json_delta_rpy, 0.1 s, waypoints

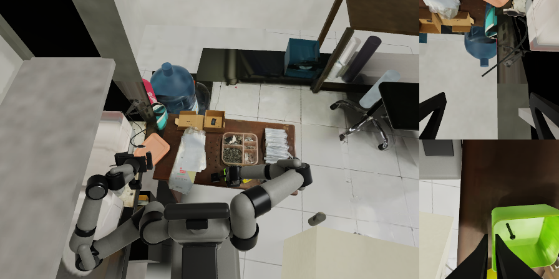R 285 -152 20, 13 -1 -99, 99 4 13, 7. L 277 252 379, 79 1 -62, -1 100 0, 89. Camera -145 -37 1281, 47 0 -88, -1 -100 0

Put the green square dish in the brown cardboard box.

{"right": {"position": {"x": 1.0, "y": 1.2, "z": 0.1}, "rotation": {"roll": 0.5, "pitch": -0.2, "yaw": 0.8}, "grip": 0.00}}
